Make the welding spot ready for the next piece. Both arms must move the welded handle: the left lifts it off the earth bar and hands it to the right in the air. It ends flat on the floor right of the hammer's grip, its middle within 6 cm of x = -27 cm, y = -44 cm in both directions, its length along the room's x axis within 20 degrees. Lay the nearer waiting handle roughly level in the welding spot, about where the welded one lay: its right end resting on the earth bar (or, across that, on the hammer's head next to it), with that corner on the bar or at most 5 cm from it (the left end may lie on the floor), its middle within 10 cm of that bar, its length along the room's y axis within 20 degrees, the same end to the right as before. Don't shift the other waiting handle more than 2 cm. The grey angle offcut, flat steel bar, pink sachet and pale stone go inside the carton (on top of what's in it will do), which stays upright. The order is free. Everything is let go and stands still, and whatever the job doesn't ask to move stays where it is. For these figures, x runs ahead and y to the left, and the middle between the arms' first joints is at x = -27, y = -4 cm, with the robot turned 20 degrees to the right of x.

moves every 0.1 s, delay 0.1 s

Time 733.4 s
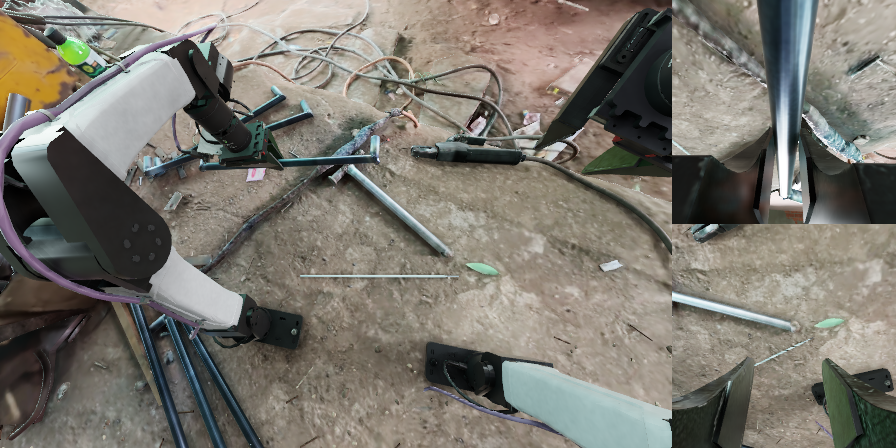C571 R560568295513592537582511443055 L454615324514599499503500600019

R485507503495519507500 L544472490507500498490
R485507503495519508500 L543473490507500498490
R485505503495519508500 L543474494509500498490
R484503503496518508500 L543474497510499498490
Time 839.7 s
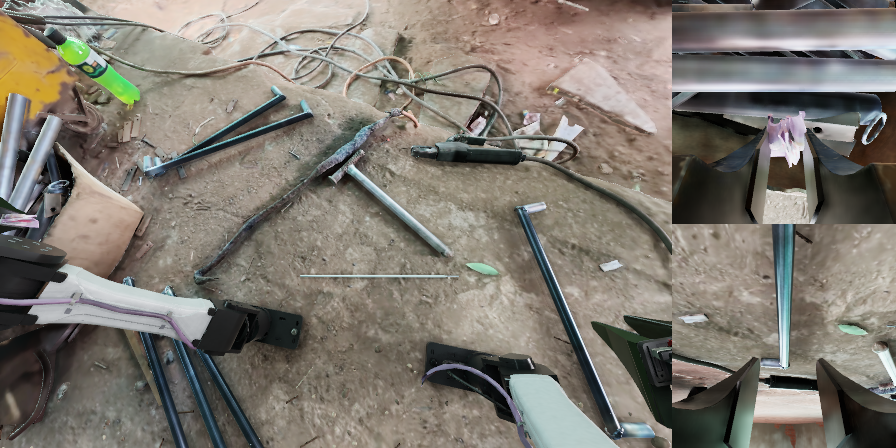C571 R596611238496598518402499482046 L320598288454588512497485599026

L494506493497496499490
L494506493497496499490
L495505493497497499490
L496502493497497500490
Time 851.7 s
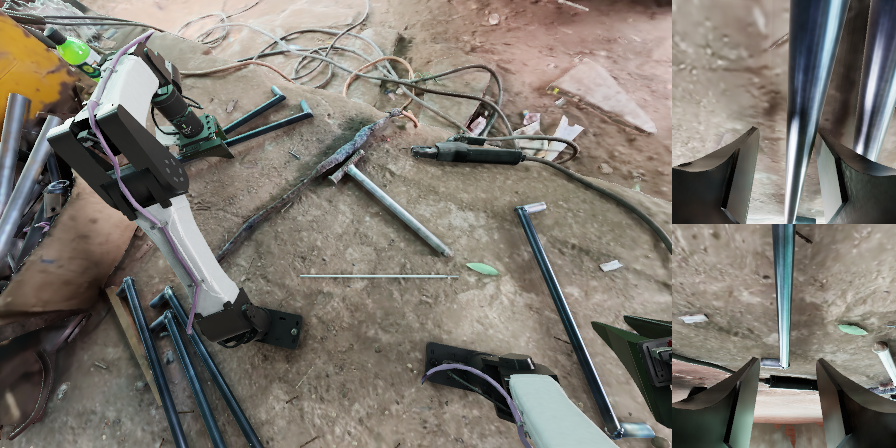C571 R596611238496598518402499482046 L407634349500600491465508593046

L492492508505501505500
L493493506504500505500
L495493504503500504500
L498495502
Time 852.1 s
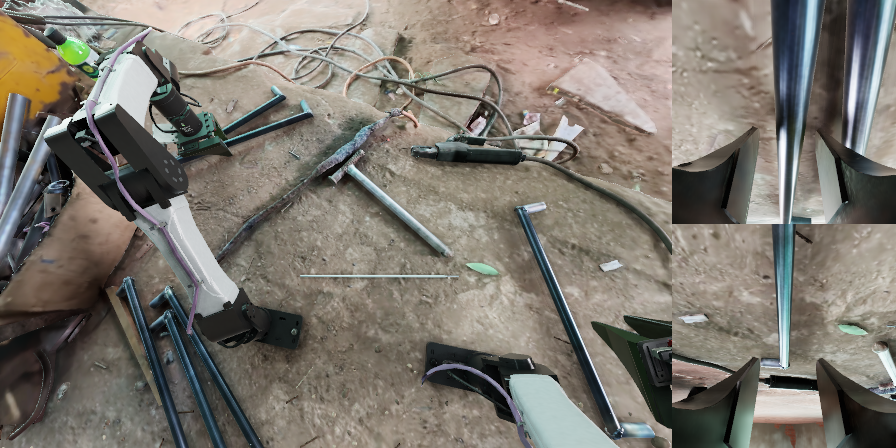C571 R596611238496598518402499482046 L405633350497600495465504594046

L499498501
hold
L502502499
L502502499
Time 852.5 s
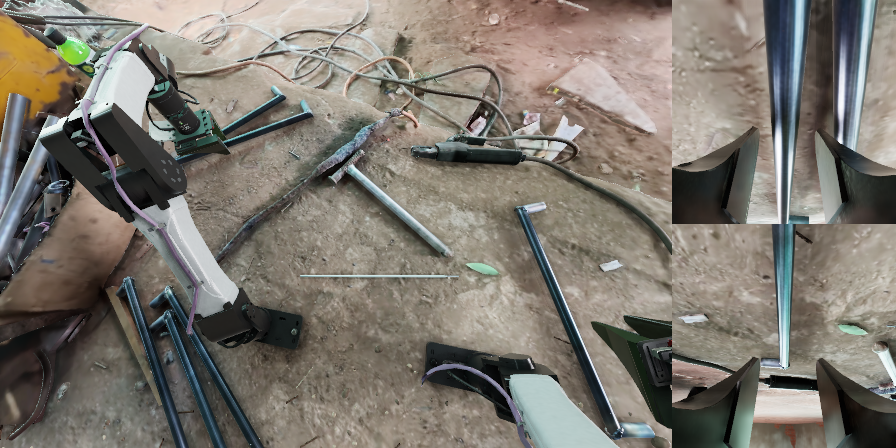C571 R596611238496598518402499482046 L405632351495600496465502594046

hold
hold
hold
hold
L500500500500500499460
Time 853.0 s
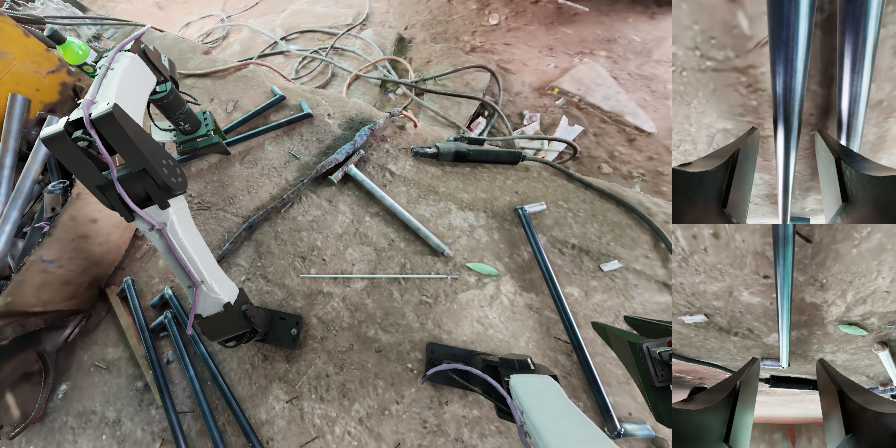C571 R596611238496598518402499482046 L405632350495600495465502594046

L500500500500500499460
L500500500500500499470
L500500500500500499482
L500500500500500499482
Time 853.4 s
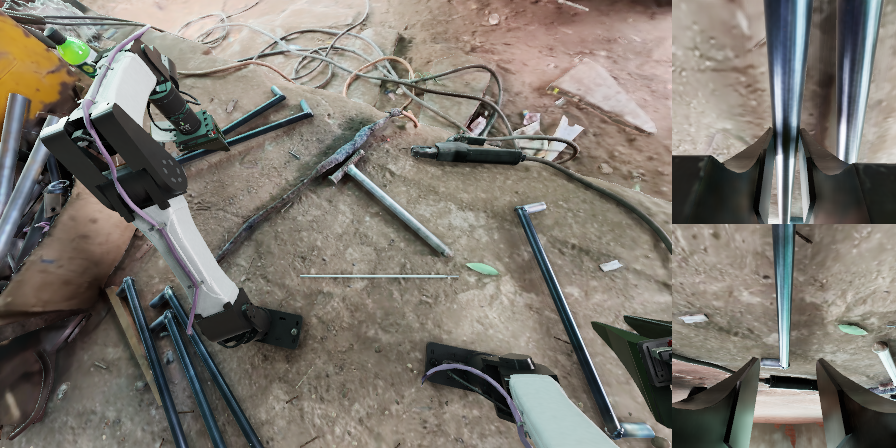C571 R596611238496598518402499482046 L405632351495600496465502594019

L500500500500500499482
L500486500
L500473500
L506460489
L512457475
L518470457496500498490
L520473450497499498490
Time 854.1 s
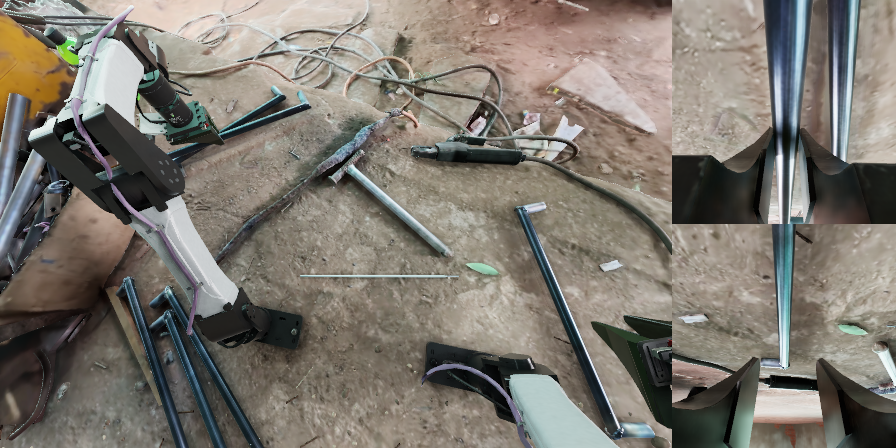C571 R596611238496598518402499482046 L406624348495600497465501594019

L518476453
L510482475505499500490
L506490479507498499490
L503497477507496498490
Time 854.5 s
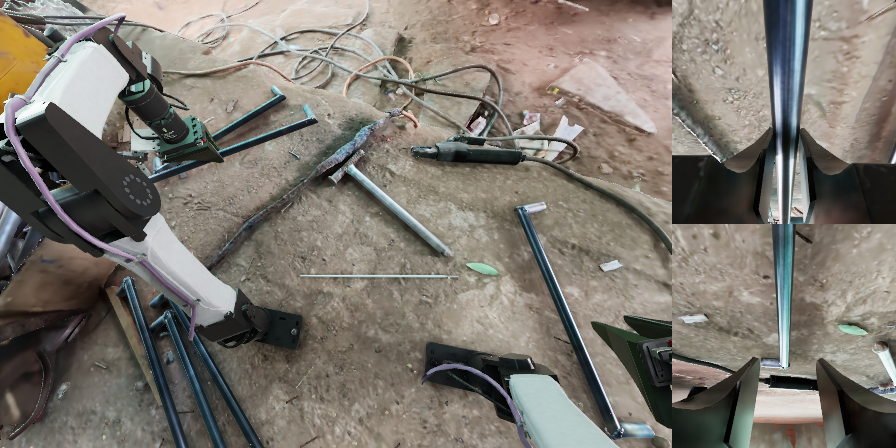C571 R596611238496598518402499482046 L412618332496600491465507593019

L506500467506496497490
L502495477506496498490
L501494479508496497490
L503496478508496497490
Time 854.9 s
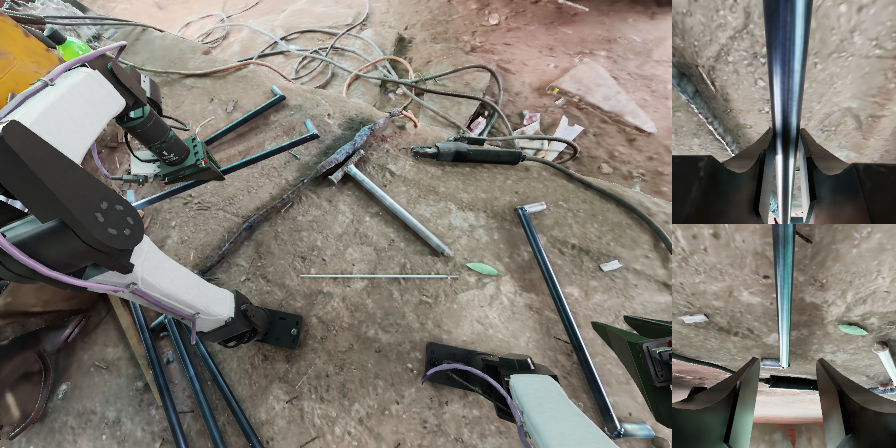C571 R596611238496598518402499482046 L413619320497600491462507592019

L506500467507496495490
L504498476506497496490
L502503479506498496490
L501510479507499496490
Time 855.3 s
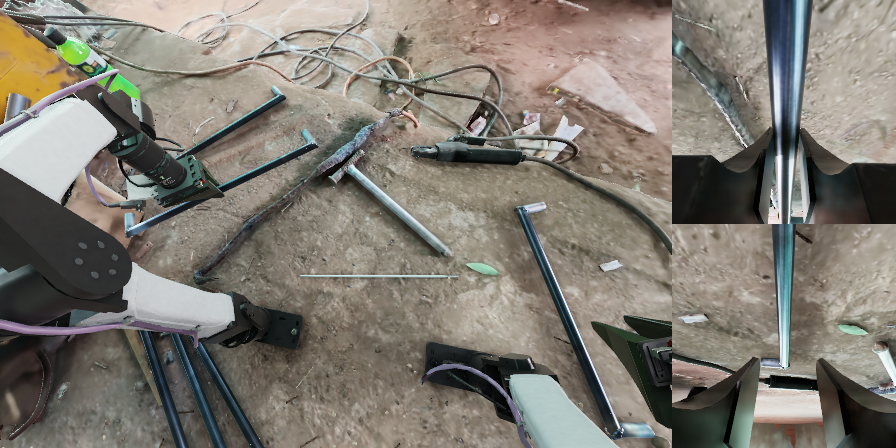C571 R596611238496598518402499482046 L414620309499600493457506590019

L502516473506499496490
L502511479505500496490
L500511493506502498490
L499513502507503498490
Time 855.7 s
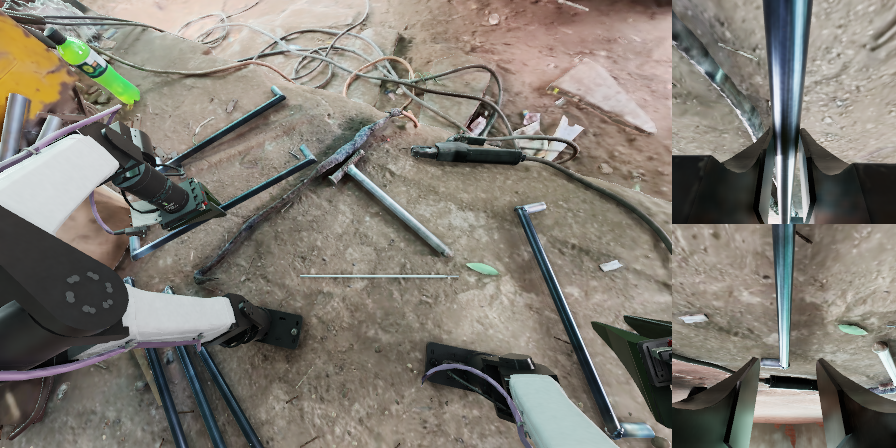C571 R596611238496598518402499482046 L414625299502600493453507588019

L499516502506503498490
L500515501505502498490
L499512503505502498490
L500510503505502498490
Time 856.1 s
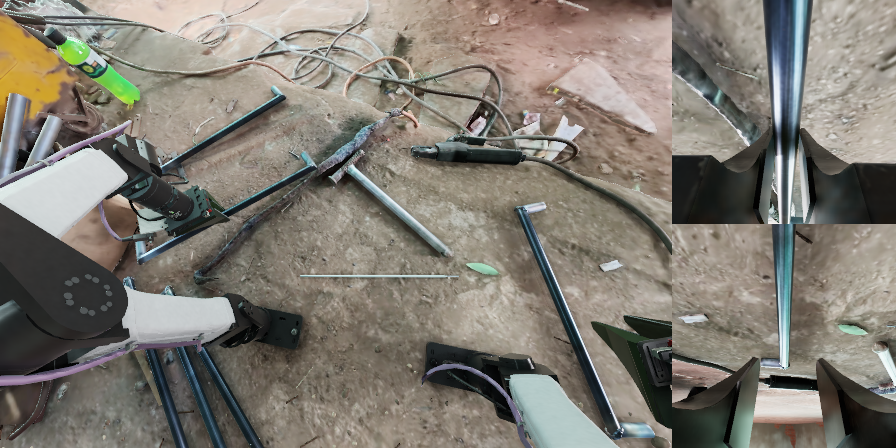C571 R596611238496598518402499482046 L414630297501600495454505588019

L500509503504502497490
L501509502504502497490
L501509502503502497490
L502510501503502497490
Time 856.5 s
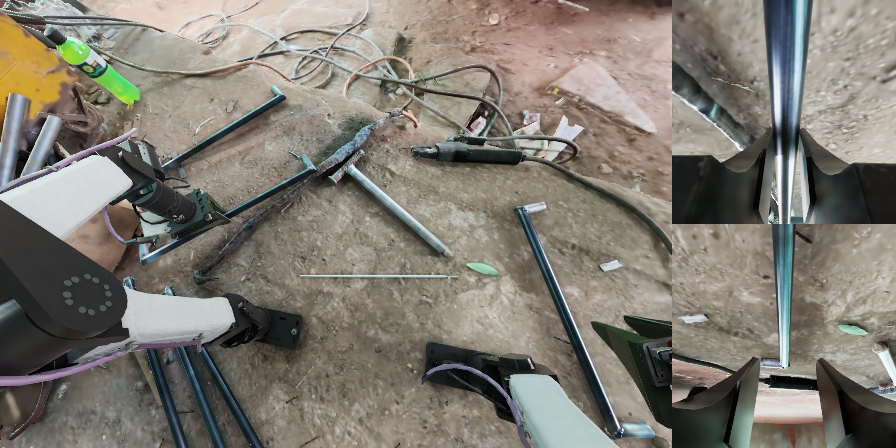C571 R596611238496598518402499482046 L413633297501600497454503589019

L502507502502502497490
L503505502502502497490
L502504502502502497490
L503504502502502497490
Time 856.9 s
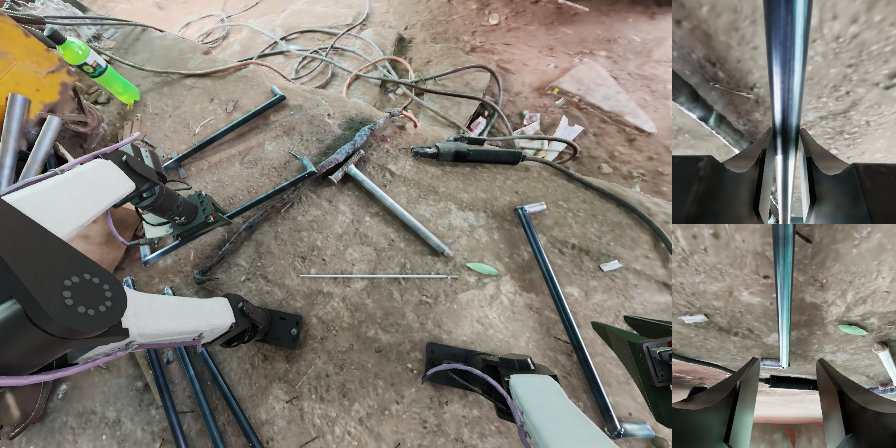C571 R596611238496598518402499482046 L413634297500600498454502589019

L503504502502502496490
L503503501501502496490
L503503501501502497490
L503503501500501497490
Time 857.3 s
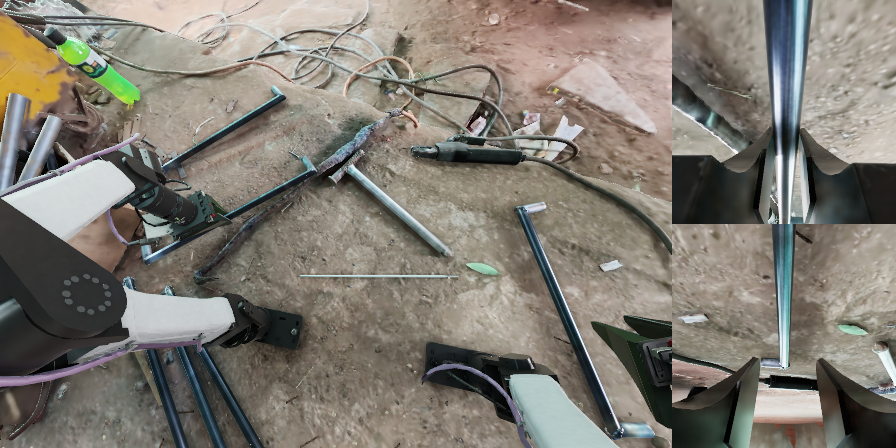C571 R596611238496598518402499482046 L413634297501600499455501589019

L502503500
L502503500
hold
hold
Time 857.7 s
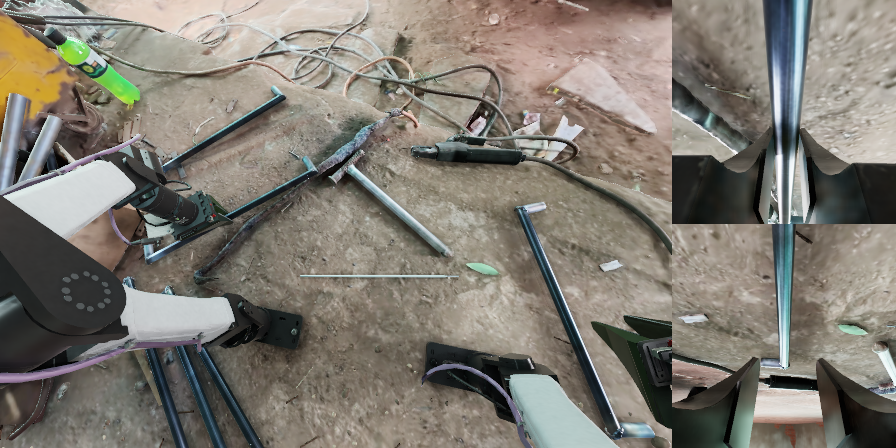C571 R596611238496598518402499482046 L413635297503600499455502589019

hold
hold
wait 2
L501499500500500500518
L501499500500500500518
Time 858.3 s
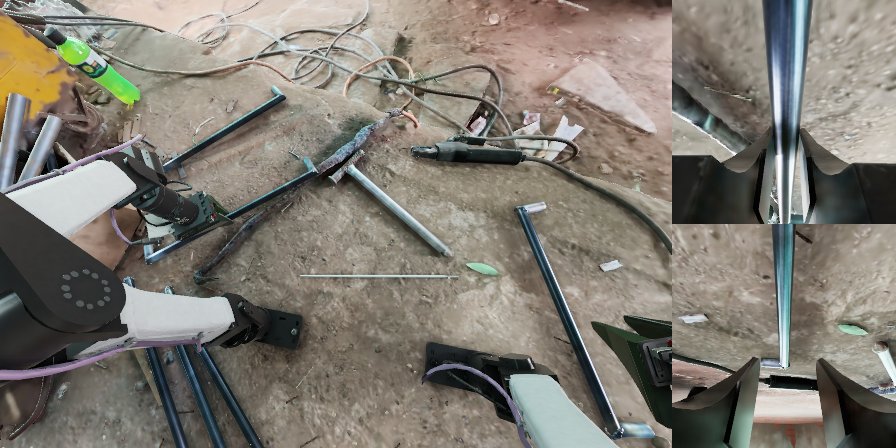C571 R596611238496598518402499482046 L413635297503600499455502589019

L501499499500500500516
L498500498
L497500497
L497500497
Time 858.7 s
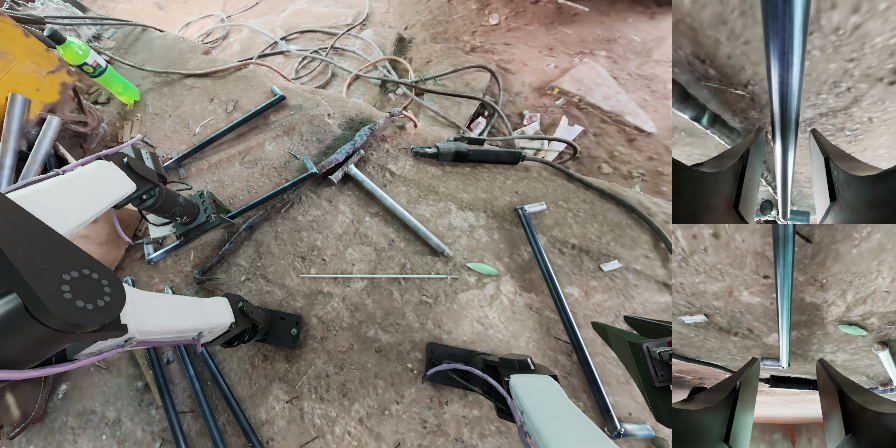C571 R596611238496598518402499482046 L414635298505600500455502590036

L497500497
L497479497
L497457497
L493439492498500505500
L490429486498500508500
L487431472493500510500
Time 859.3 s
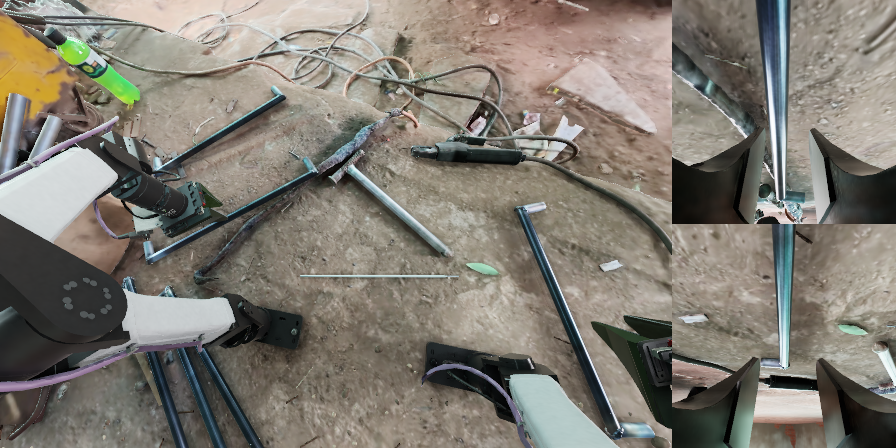C571 R596611238496598518402499482046 L413624300503600502455500589036

L485437462489500512500
L489459466489501509500
L495478472491501506500
L499491480493501503500
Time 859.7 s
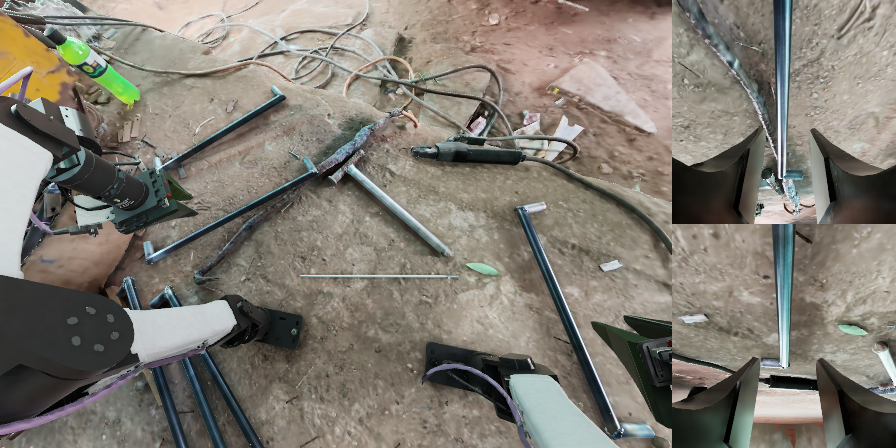C571 R596611238496598518402499482046 L409607295494600498454499589036

L498494487496501503500
L497494491498501503500
L496494493499501504500
L497494494499501503500
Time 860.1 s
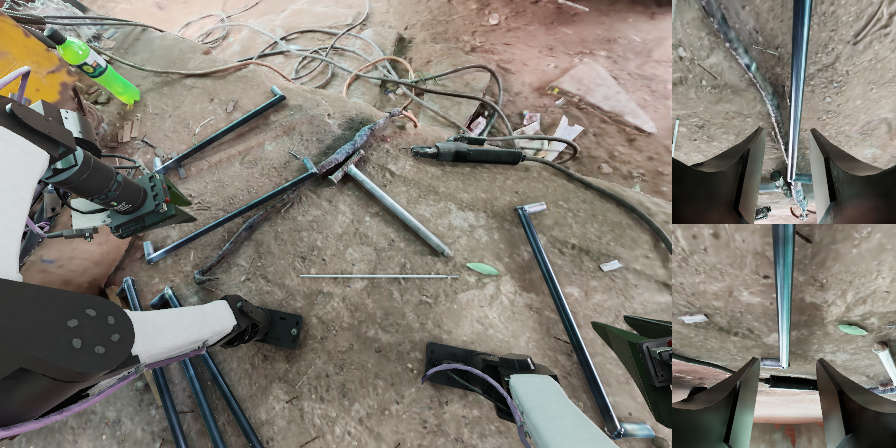C571 R596611238496598518402499482046 L409606292494600494455503589036

L498495497
L498497499
L498498501
hold
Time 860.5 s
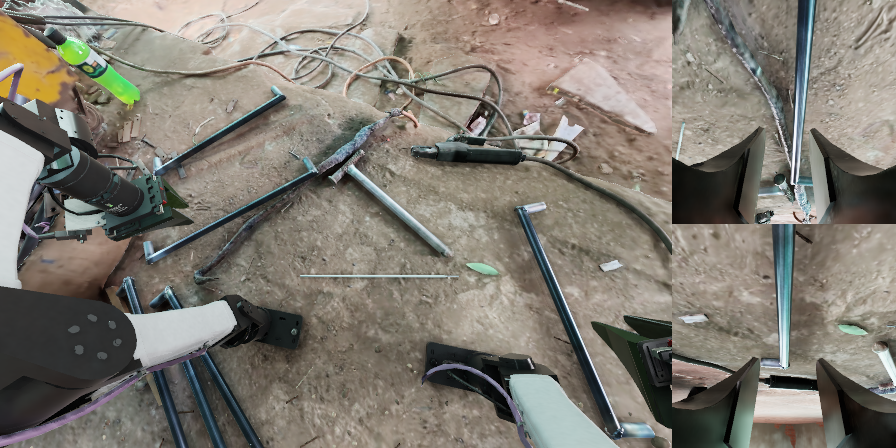C571 R596611238496598518402499482046 L408605290492599493456503590036

hold
hold
hold
hold
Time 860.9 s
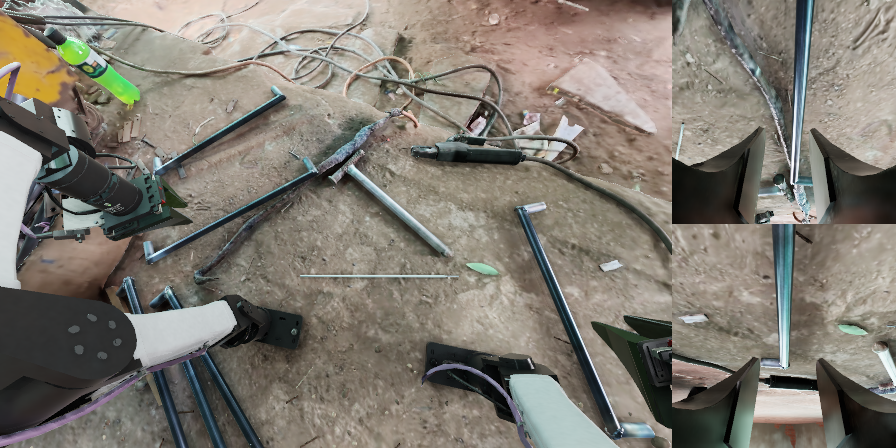C571 R596611238496598518402499482046 L408605290492599493456502590036

hold
hold
hold
hold
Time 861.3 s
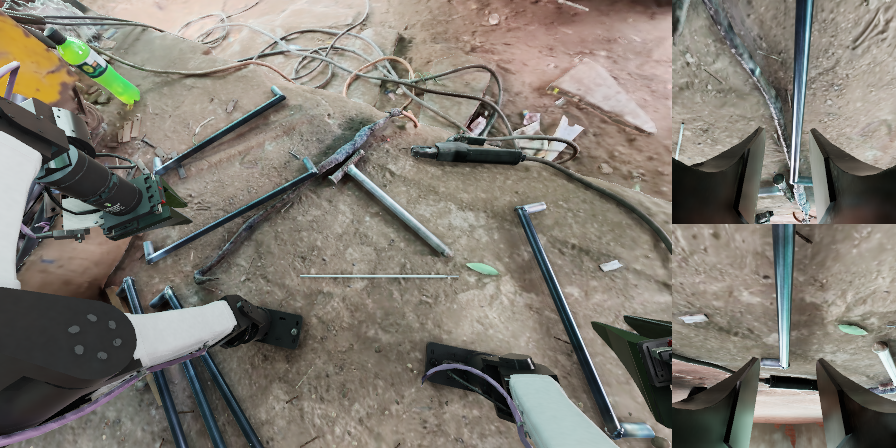C571 R596611238496598518402499482046 L408605290492599493456502590036

hold
hold
hold
hold
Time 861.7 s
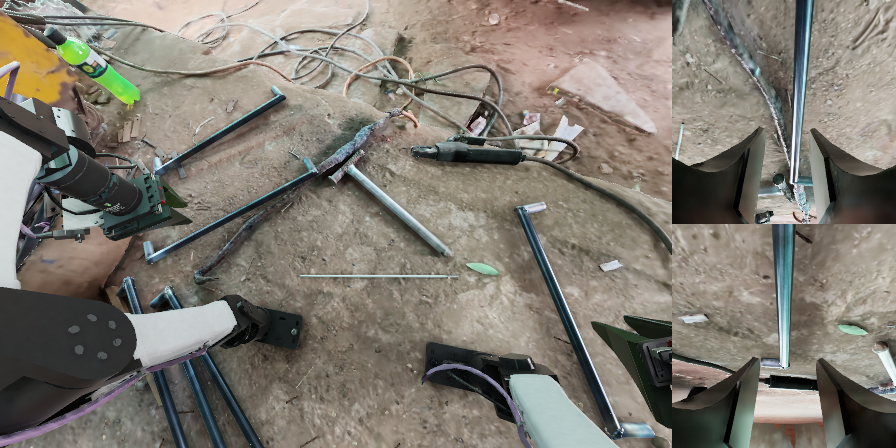C571 R596611238496598518402499482046 L408605290492599493456502590036

hold
hold
hold
hold
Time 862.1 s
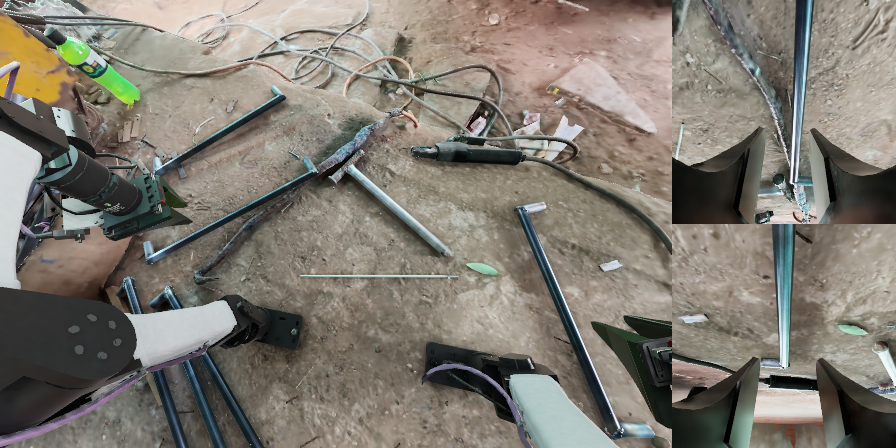C571 R596611238496598518402499482046 L408605290492599493456502590036

done
